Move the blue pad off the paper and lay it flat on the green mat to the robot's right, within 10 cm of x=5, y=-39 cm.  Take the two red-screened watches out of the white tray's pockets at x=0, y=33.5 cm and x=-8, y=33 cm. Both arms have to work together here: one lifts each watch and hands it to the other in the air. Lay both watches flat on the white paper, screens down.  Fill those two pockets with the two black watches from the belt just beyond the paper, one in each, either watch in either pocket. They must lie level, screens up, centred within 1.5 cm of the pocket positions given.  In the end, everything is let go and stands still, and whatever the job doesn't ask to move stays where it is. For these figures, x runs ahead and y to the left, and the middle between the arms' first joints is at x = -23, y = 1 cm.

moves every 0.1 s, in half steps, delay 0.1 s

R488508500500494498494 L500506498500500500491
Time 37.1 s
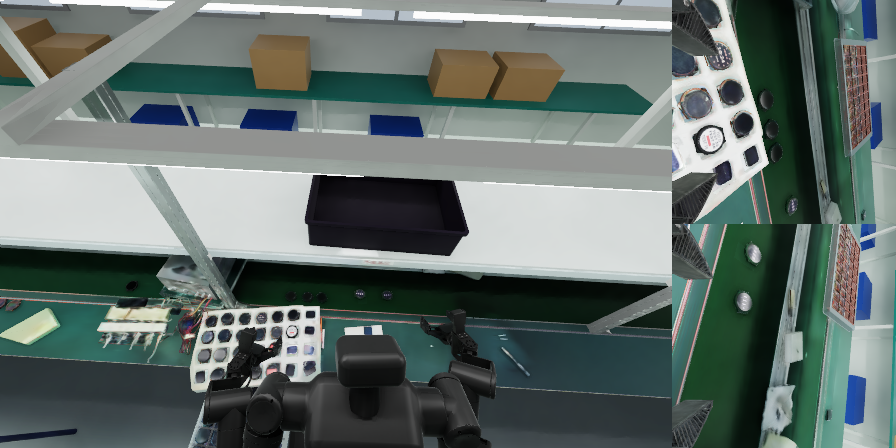C551 R608781360483558580598500521108e598768236 L441784341525560576595498470108e446744211

R475514499499486496494 L502512498498500500491
R436544494498462490488 L502532491494502503483e464470493
R400566491497440484491 L504548487491504504487e449460491
R379590483490430481488e605446496 L506564478483508505483
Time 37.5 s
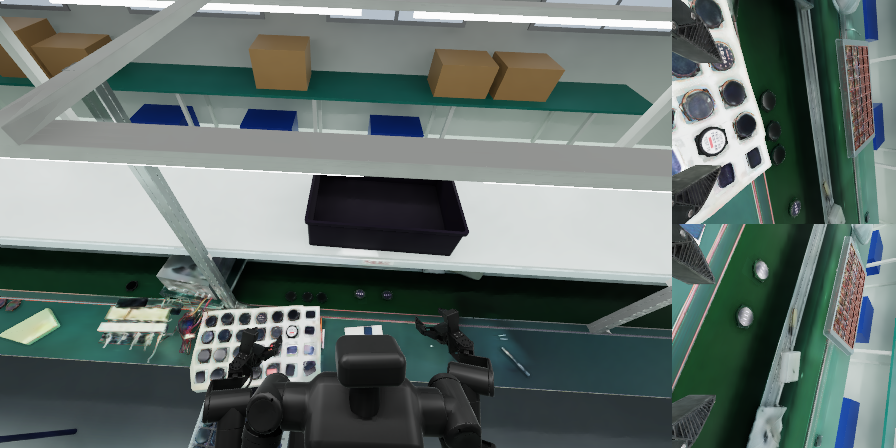C551 R596787361468559574589493544098e605764235 L441789340524562575595500469093e441742211

R373592484486426478492e618452542 L507564482479506508489
R371592484479424474489 L505562485474506511484
R372584490478424472492 L508560486468506512488e422518560
R375578494475424464494 L508554488460508516492e413542596
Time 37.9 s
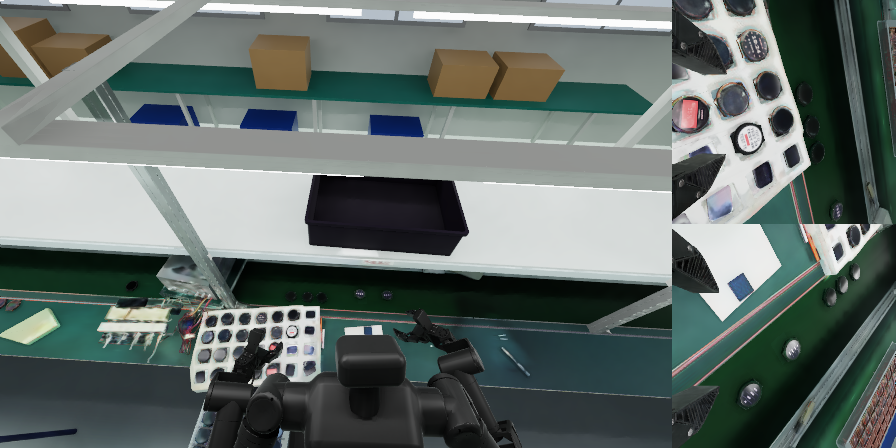C551 R570805358447574543554490584087e624756248 L442803335521577560594500467076e430743218

R381574496476430462500 L508554488455510519500
R423540505486454472500 L507522507478506510500
R428540506488454470500 L506514511483504507500
R417552502485446464500 L503530495473502509500
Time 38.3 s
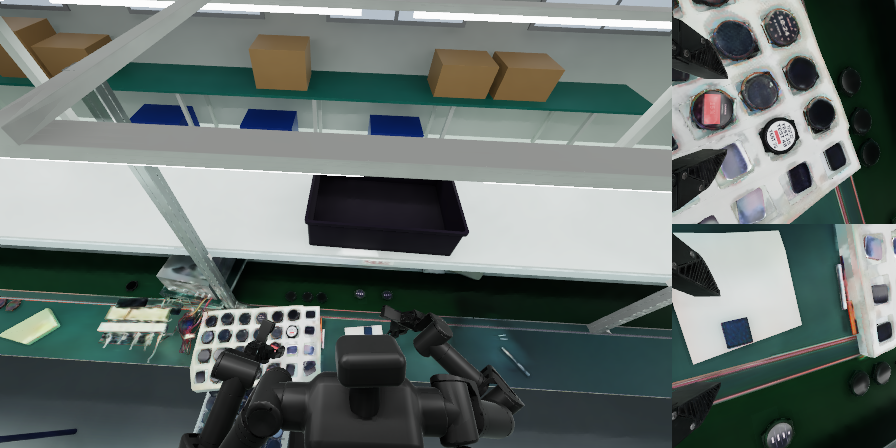C551 R553817356456589511517496599084e628755278 L444812332517591539593499463074e417749236

R429534503489460476500 L495516505481504510500
R463512511497482486500 L490508502489500506500e445468553
R493504507501496494500 L489502504495500505500e470478524
R494502501 L496502499
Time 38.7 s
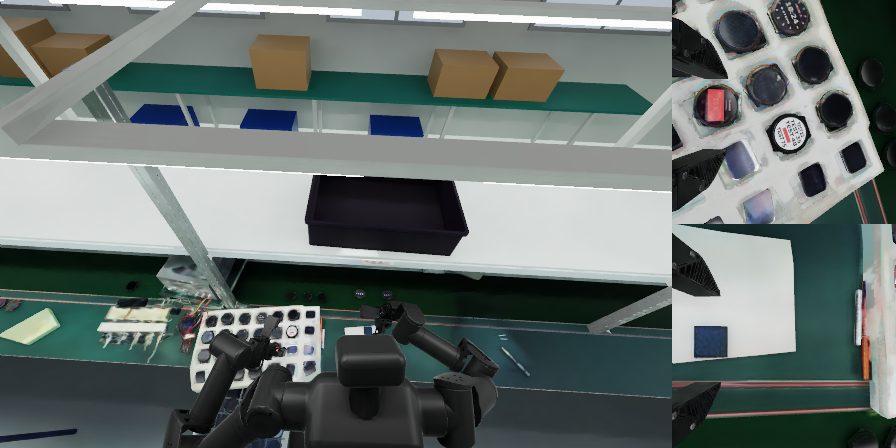C551 R543822356466594499498500600084e622755294 L443814333513594532592500462074e409747246

hold
hold
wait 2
R500504502500500500495 L498504502
R500508502500500500495 L498506502
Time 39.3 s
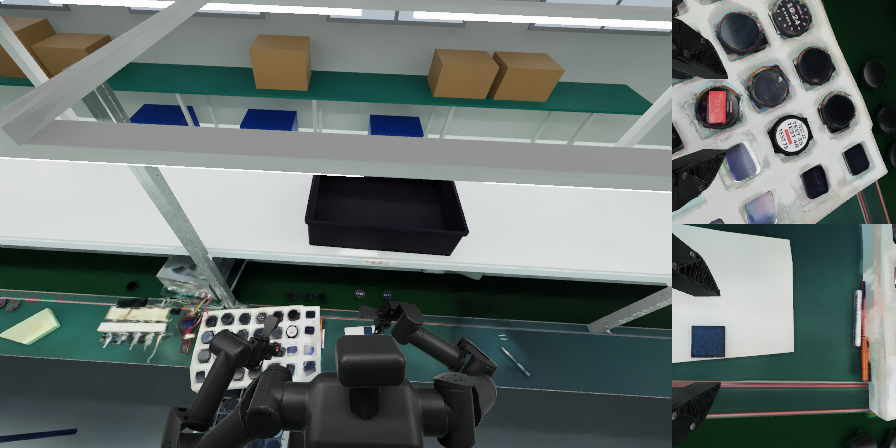C551 R543823356466594500498500600084e621755295 L443814333513594531592500461074e407745247

R500510502 L496510503e474464501
R500508498 L498508500e468456502
R500510498498500500494 L493512495
R500510498498500500495 L497512496
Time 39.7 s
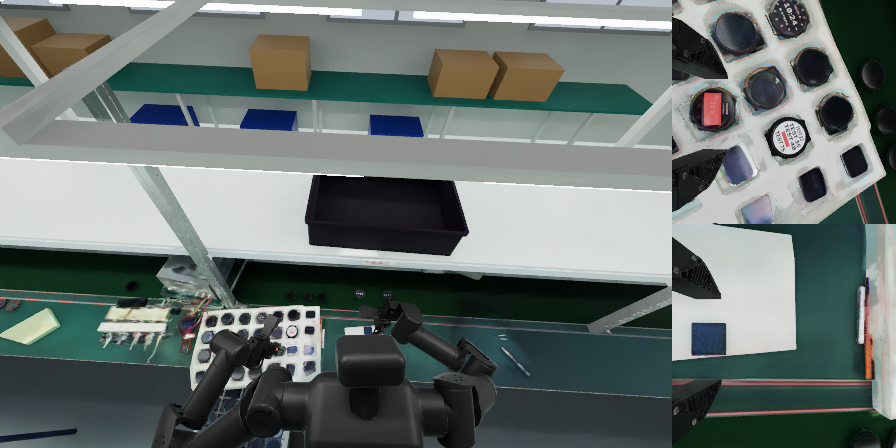C551 R543824357466594500498499600079e621755295 L443815333513594532592500461074e403740248

R500512498 L498512500e478466504
R499512496 L496510501e473458507
R499508496 L493510495
R499508496500500500494 L497508496
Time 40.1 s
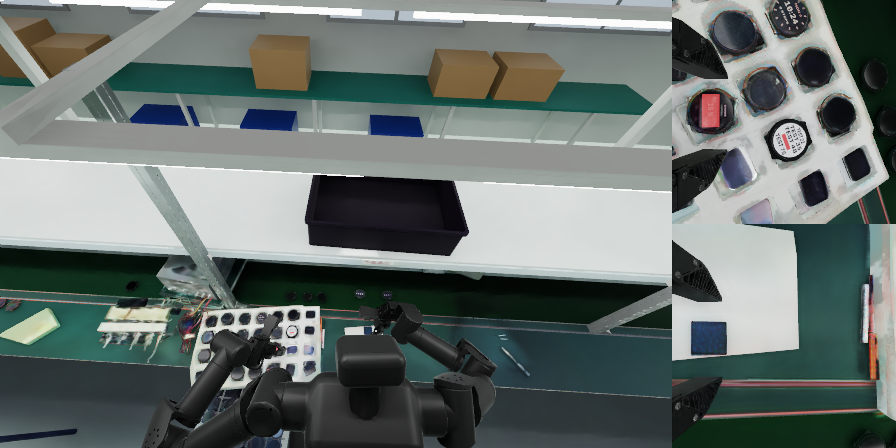C551 R543826357466594500498500600075e620756294 L442817334513594531592500461074e400736250

R500510498500500500494 L498508500
R500512498498498500495 L496510503e487478505
R500512498 L496510503e485476507
R500508498 L497508496
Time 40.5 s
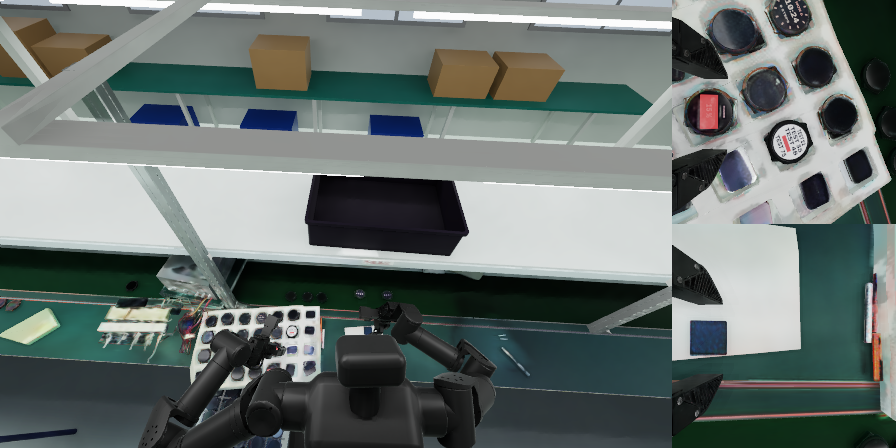C551 R544828357466594500498500600070e620756294 L442818334513594532592500461074e399734250

R499508496 L499508496
R499510496 L498508500
R499512496 L496510501
R499508496 L496508501
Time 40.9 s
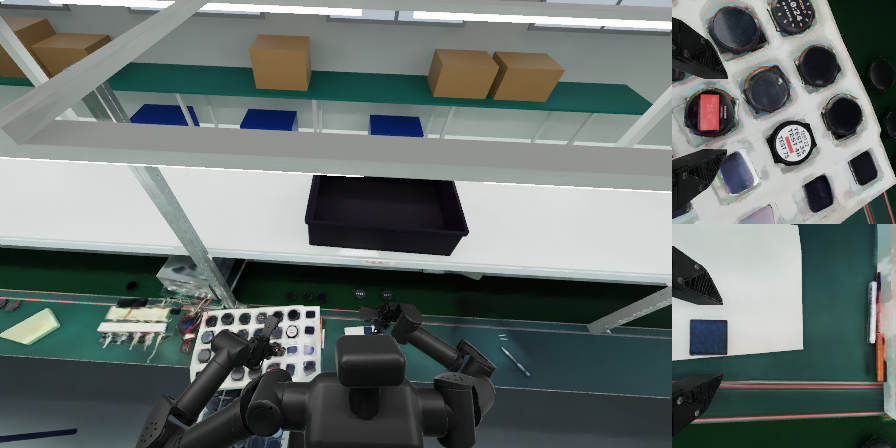C551 R544829357466594500498500600070e620756294 L442820334513594531592500461074e399733251

R499508496 L498508500
R497510496 L500508500
R497512496 L500510500
R497512494 L498510502
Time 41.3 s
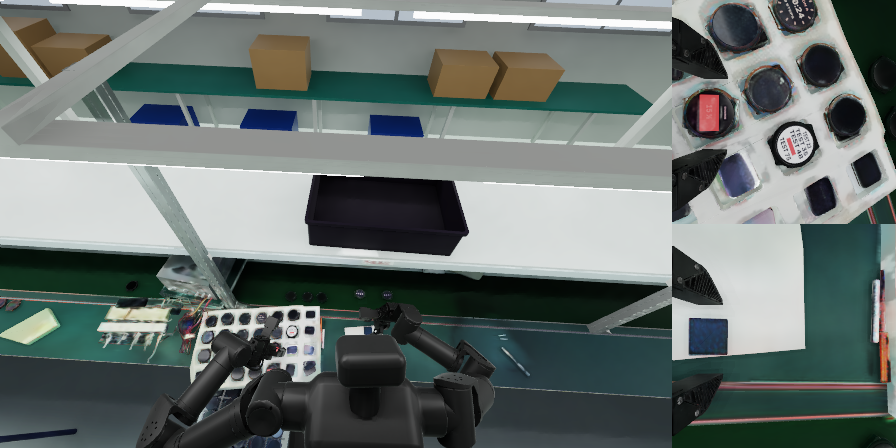C551 R544830357466594500498500600070e620757294 L442821334513594531592500461074e399733251

R499512496 L498510500
R499512496 L500508500
R499510496 L500510500
R497510494 L498510500
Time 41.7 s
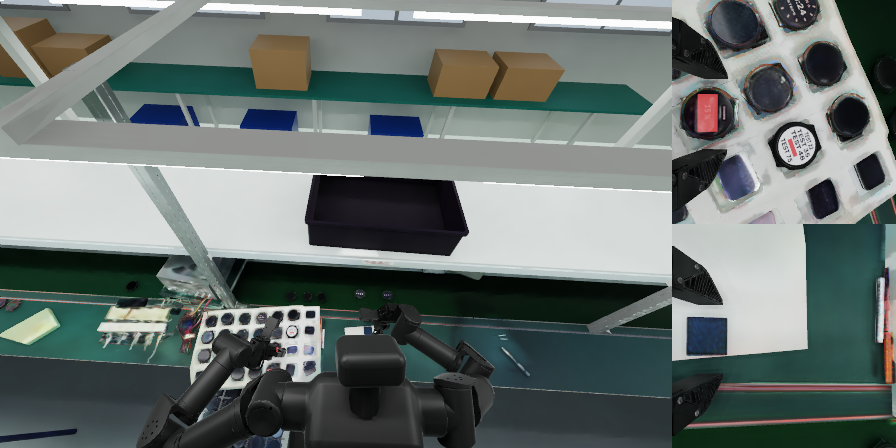C551 R544832357466594500498500600070e619757293 L442823334513594531592500461074e399733251

R500500500 L500500500
L500500500
hold
hold
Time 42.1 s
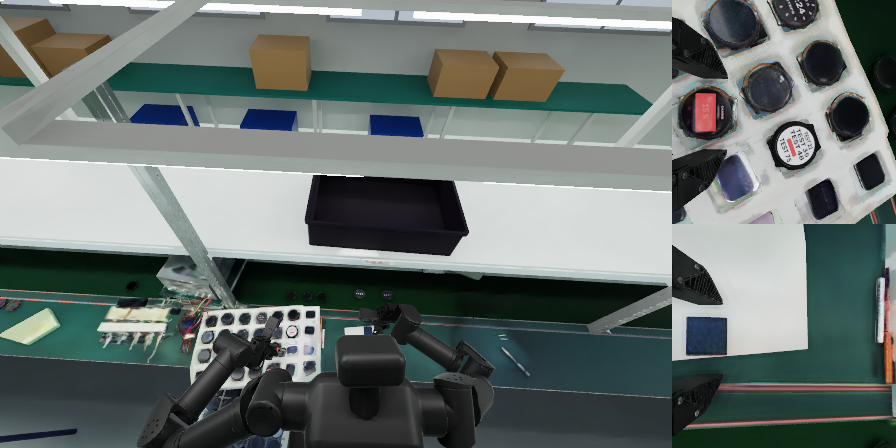C551 R544832357466594499498500600070e619757294 L442823335513594531592500461074e399733252

hold
hold
R499494496 L496496499
R498490492 L493490497
R499492496502502500460 L498490498502500498468
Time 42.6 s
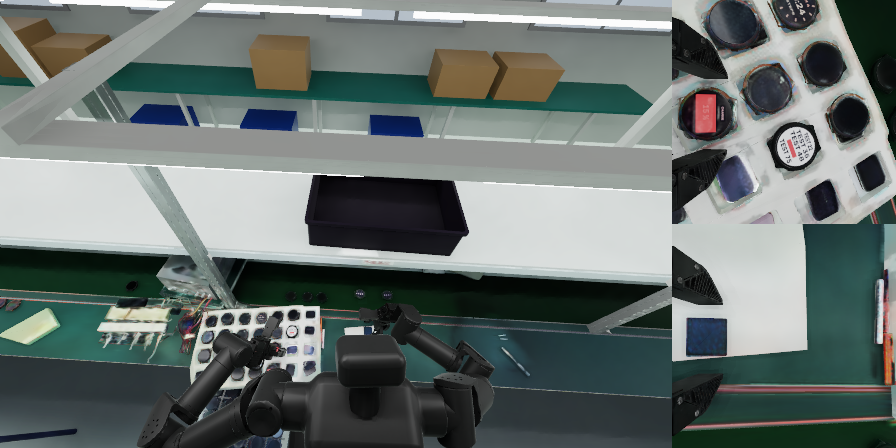C551 R543831357466594499498500600070e619757293 L441823334512594531592501462074e398733252

R500496498502502500460 L502496500502500498468
R500500500500500500467 L500500500502500500476
R502502502500500500486 L498500500500500500489
R504502501502500500492 L498500500500500500489
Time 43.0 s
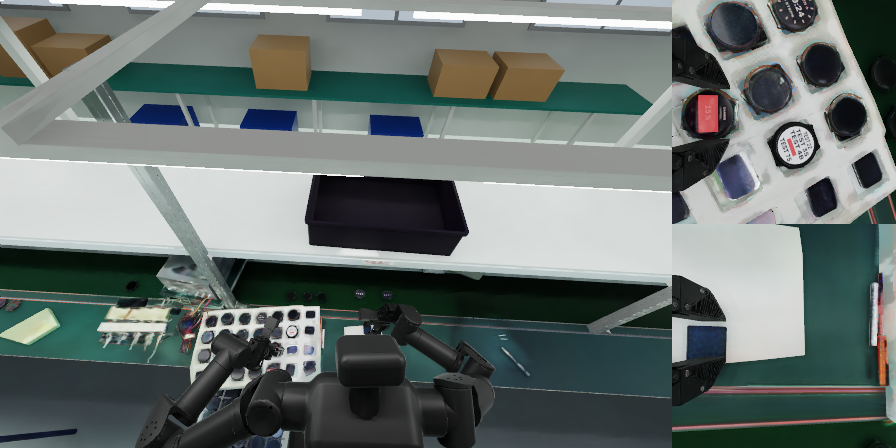C551 R543830356465594499498500600037e620757293 L441822334513594532592500461054e398733251

R504502501502502500492 L498500500500498500489
R504502501500502498492
R504492501 L498490500
R502480502 L498478500
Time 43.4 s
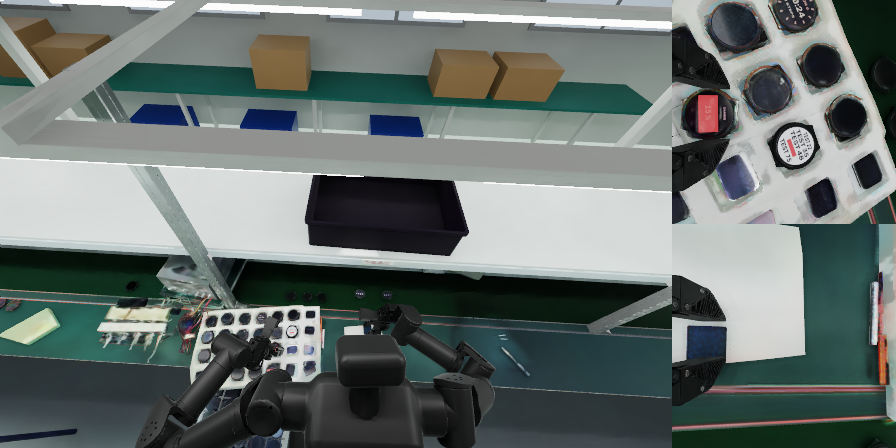C551 R544830356466594499499500600037e621756293 L441822334513594531592499462053e398733251

R519464492 L509456502499498494490
R538452485502502502490 L521438504495496487490
R585470465502510502490 L547440513489488465490
R614490448500512500490 L571450521484480446490e487490529
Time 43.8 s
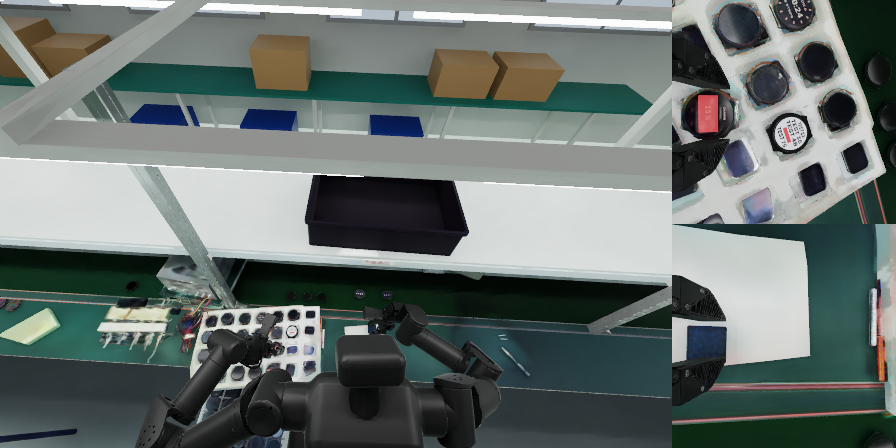C551 R552823354465594501501499600037e628751287 L447812333525593526593485465053e398732252

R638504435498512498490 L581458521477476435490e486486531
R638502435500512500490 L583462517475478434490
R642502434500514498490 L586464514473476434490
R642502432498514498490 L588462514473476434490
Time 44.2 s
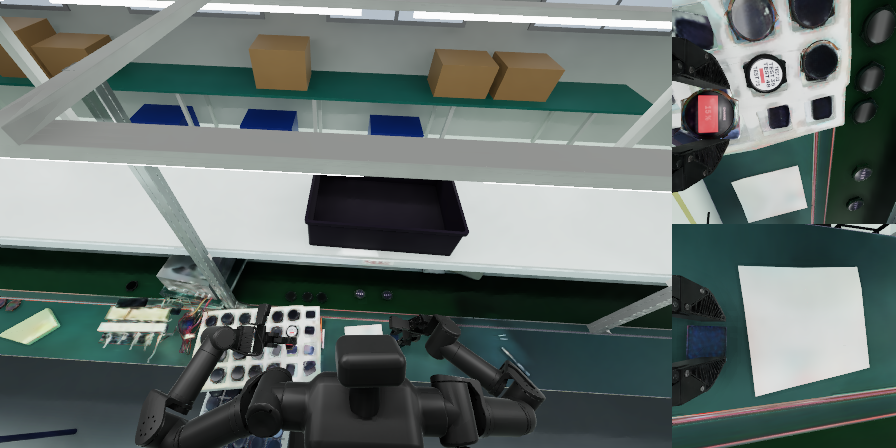C551 R579823342465594505511499599037e643734272 L466803336563575519578438487053e397733257

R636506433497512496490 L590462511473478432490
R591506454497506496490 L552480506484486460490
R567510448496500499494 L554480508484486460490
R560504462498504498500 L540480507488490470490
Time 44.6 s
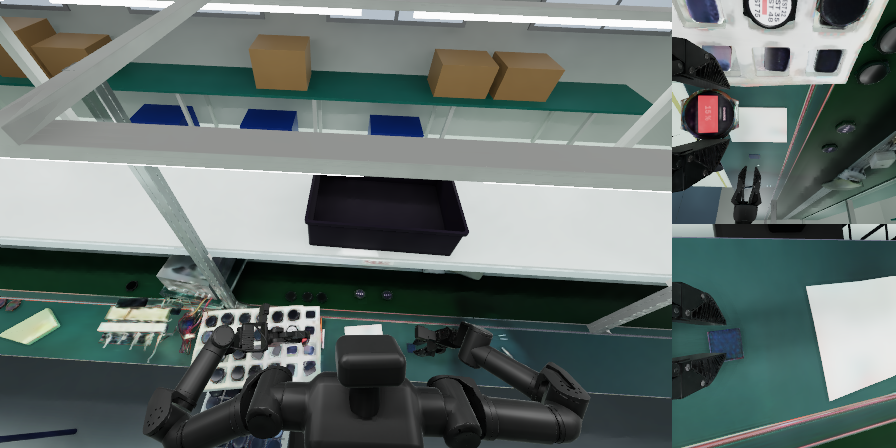C551 R595823334462592508518498598028e651708270 L480796338584551519550414506053e398736259

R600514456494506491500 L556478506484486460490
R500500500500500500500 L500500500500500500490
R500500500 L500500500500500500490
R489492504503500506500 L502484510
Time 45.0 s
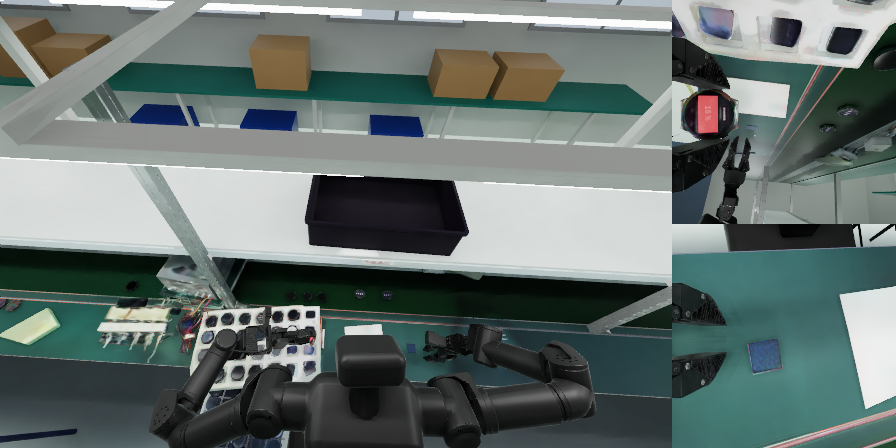C551 R602824331465593508518499598028e651694278 L483795339588544520542410511053e400739260

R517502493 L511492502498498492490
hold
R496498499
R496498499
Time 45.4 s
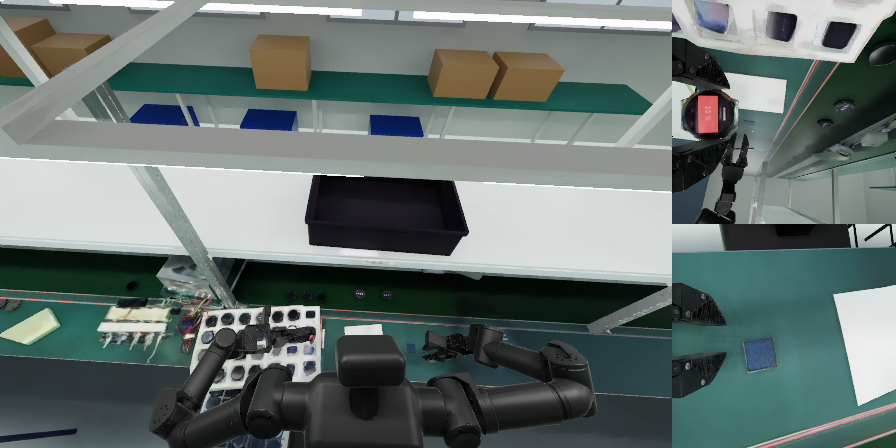C551 R605824330466594507520499598028e651693278 L484794339589541521539409512053e400739260

R496498499
R496498501
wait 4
R491488506500496500517 L515496501497498493490
R483478509500494500517 L525494501493496487490
R456484527500484498533 L546484505486490470490
R446496535500480498524 L561474511481484455490
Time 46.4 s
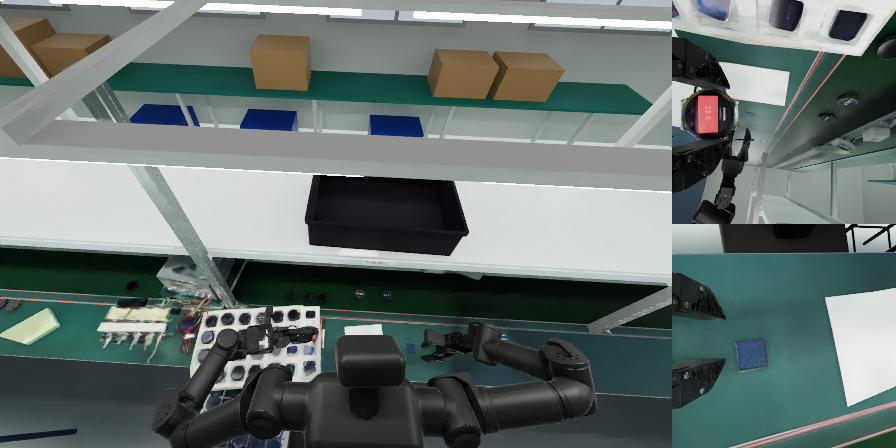C551 R602822332467594504513500599048e650694280 L490792339592532522528406517053e402742260

R443500531503488504517 L540486507488490470490
R460506516500490500525e483480570 L548482507485486462490
R469512506496488499521e479470581 L570466513479480445490
R486510501498492498516 L568476505478484449490
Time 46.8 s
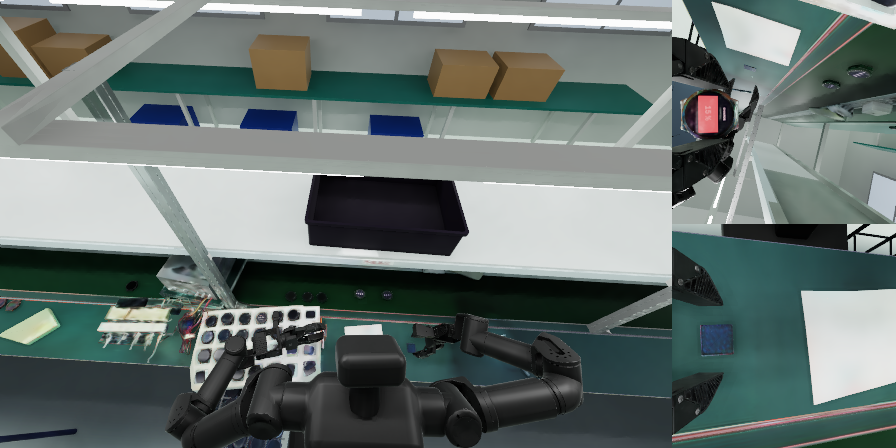C551 R592821338465594502505499600078e650698284 L502786341595504530494405531053e408751259

R498506498498498498506 L544484506485488466490
R501504496 L520494506493494485490
L506500501
R504504497
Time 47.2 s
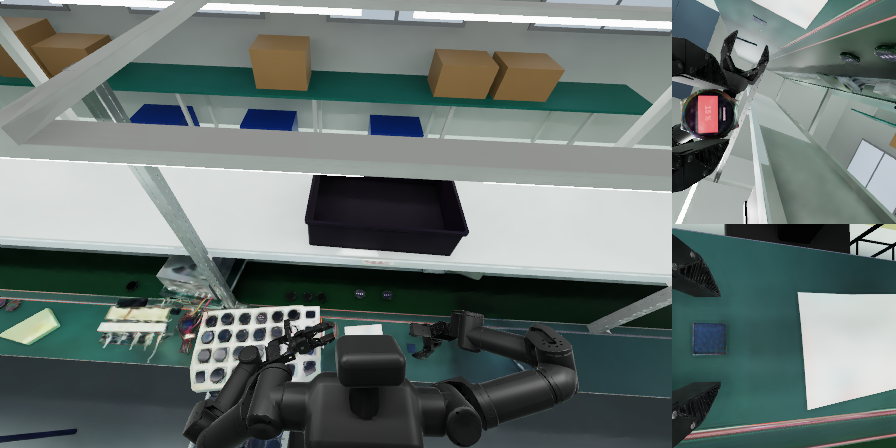C551 R591822338466594501504500600084e648697289 L508784342593492535479409536053e415757257

R504502499
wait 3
R502506500500500500496
R502512498
R500512498
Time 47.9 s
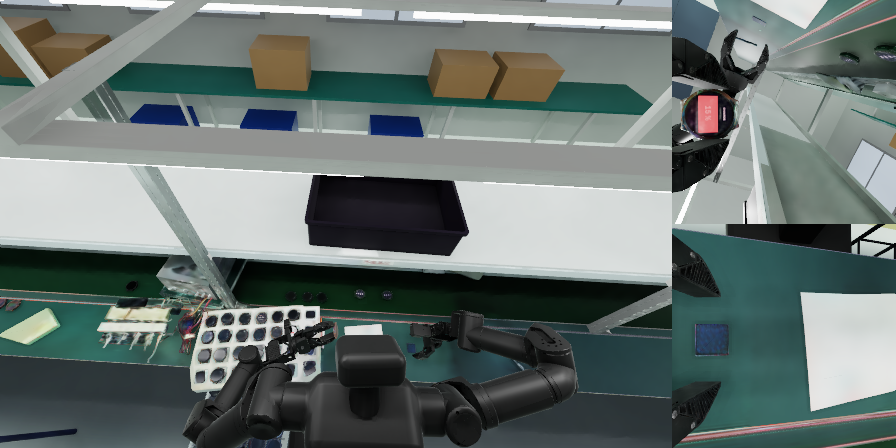C551 R592823338466594501504500600081e648697290 L507784342593492535479409536053e415757257

R498510498500500500493
R498512500500500502494
R498512500
R500508498
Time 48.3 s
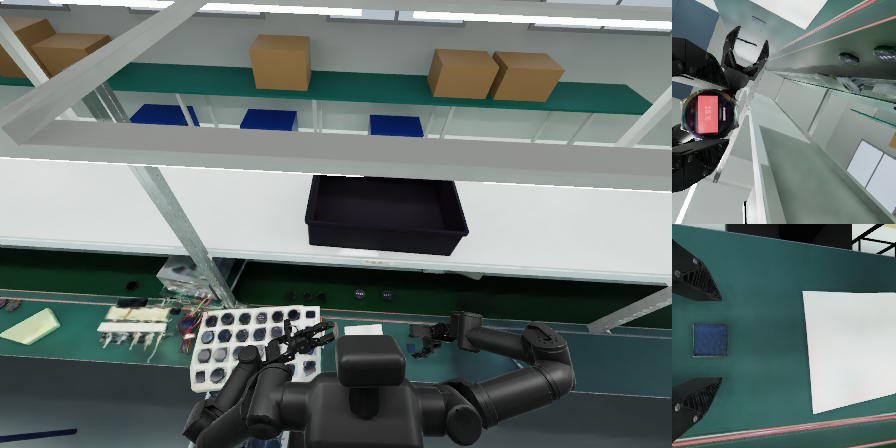C551 R592826338466594501504500600075e647697291 L507784342593492535479409536053e415757257

R498508498500502500495
R498510500500502500495
R500514500
R500508500
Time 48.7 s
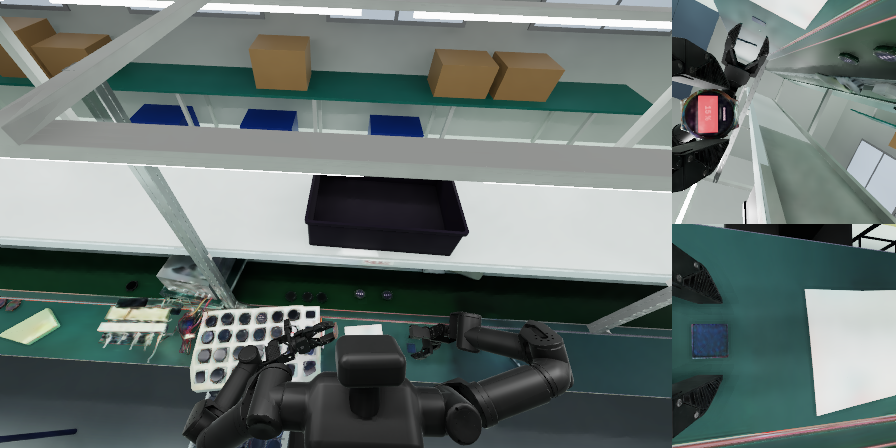C551 R592828338466594502505500600071e647698293 L507784342593492535479409536053e415757257

R498508498500500500495
R498510498500500500495
R498512498
R498508500
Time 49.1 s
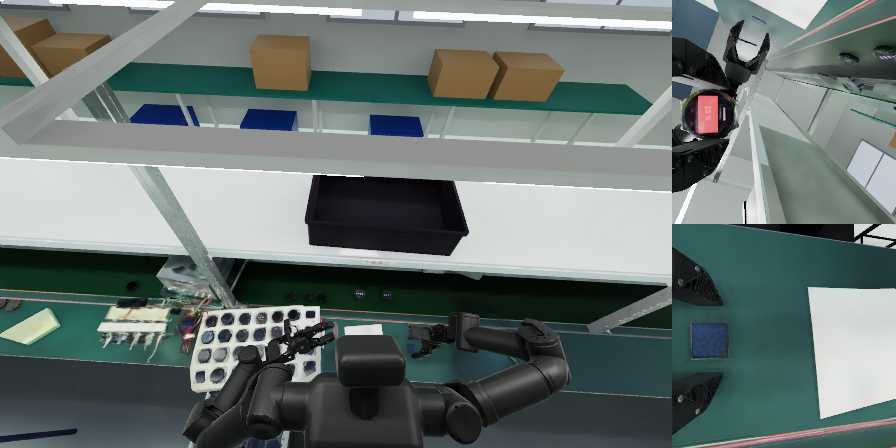C551 R592829337466594502505500600067e646699294 L507784342593492535479409536053e415757257

R498508500
R498510500
R498510498
R498510498
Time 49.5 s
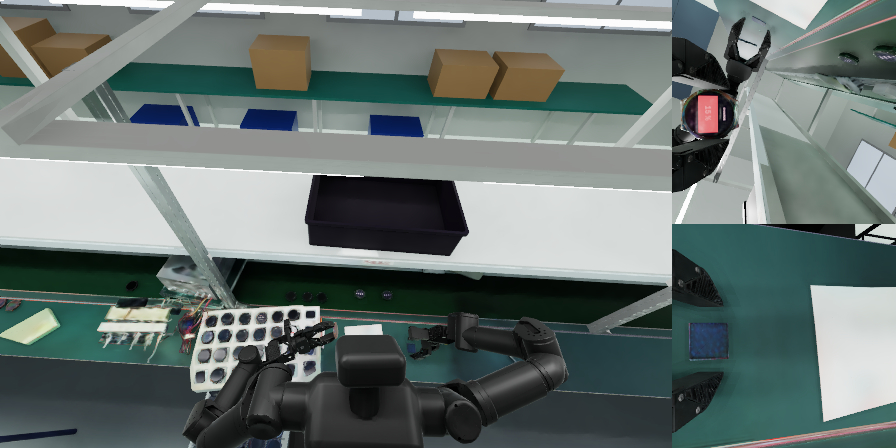C551 R592831337466594502505500600066e646699296 L507784342593492535479409536053e415757257

R498508500
R498508500
R498508500
R500500500
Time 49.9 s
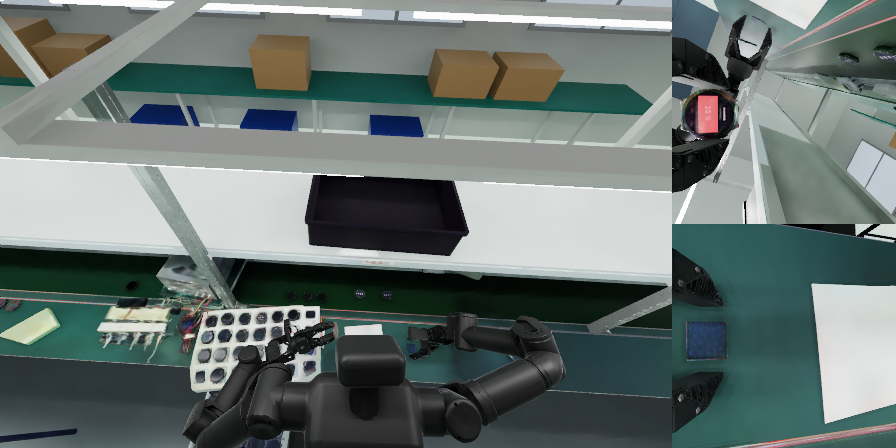C551 R592832338466594501505500600067e645700297 L507784342593492535479409536053e415757257

R500500500
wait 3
R500494500
R500490500
R502492500500500500463
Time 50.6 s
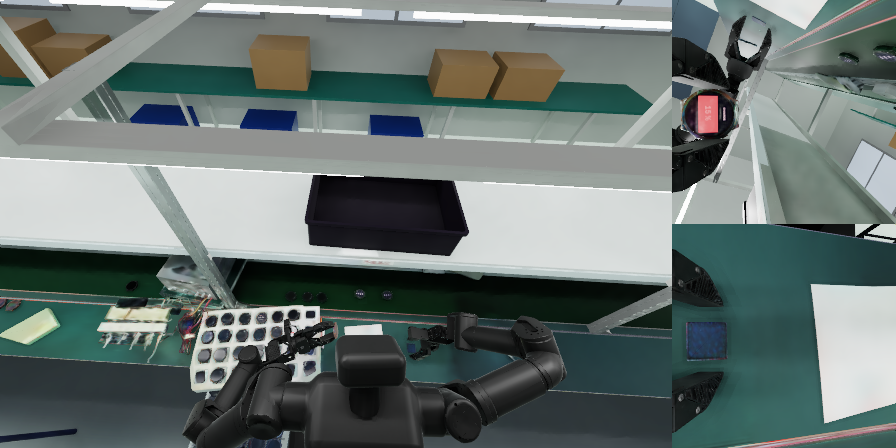C551 R592831337466594501505500600066e645700297 L507784342593492535479409536053e415757257

R500498500500500500463
R500500500500500500470
R500500500502500500488
R502502500502500500492
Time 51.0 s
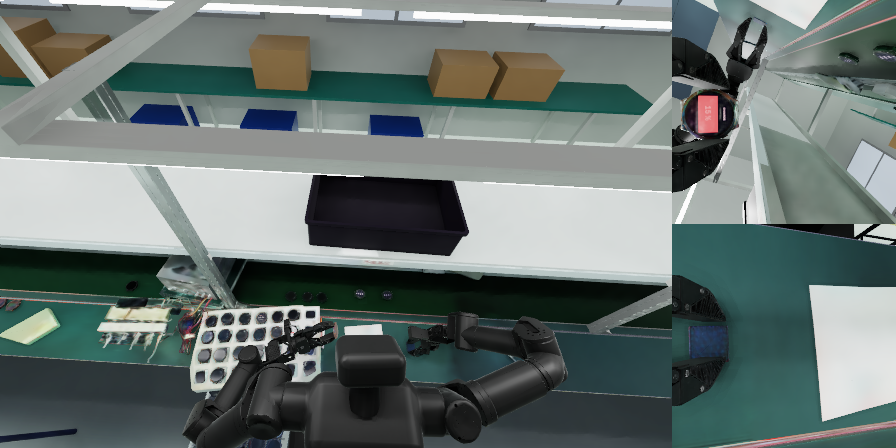C551 R591831338466594502505500600037e646699296 L507784342593492535479409536053e415757257

R502502500500500500492
R502502498500500500492
R504492497
R502482498
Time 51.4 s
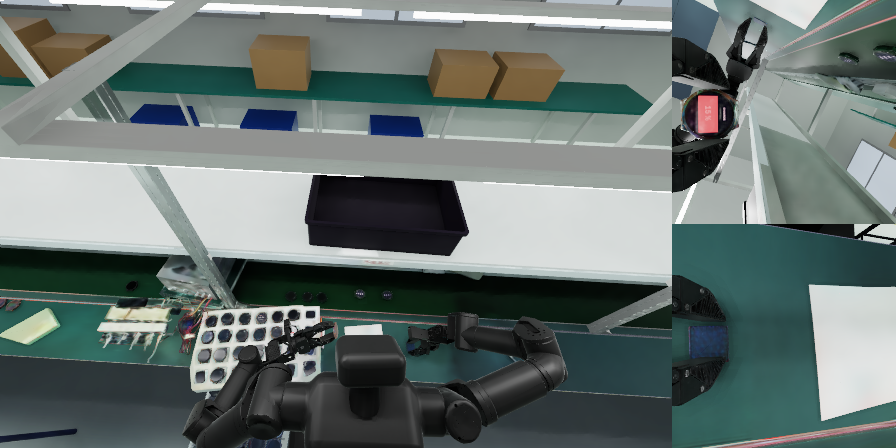C551 R592831337466594502505500600037e646699294 L507784342593492535479409536053e415757257

R502454500
R504430501
R533450492502510502490
R546478483503514504490
